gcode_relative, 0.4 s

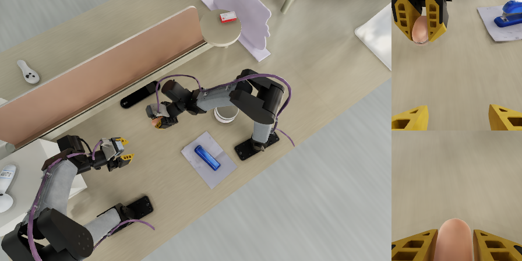R 282 40 60, 7 84 -54, 99 -10 -2, 26. L 218 178 100, 0 -84 -54, -100 -1 1, 48. Camera 2 3 800, 22 -12 -97, -47 -88 1

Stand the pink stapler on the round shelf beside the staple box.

T1 G91 G1 X17.7 Y-38.1 Z15.6 A-0.4 B0.3 C-5.7 S22.2
T2 G91 G1 X0.0 Y0.0 Z0.0 A0.0 B0.0 C0.0 S48.0
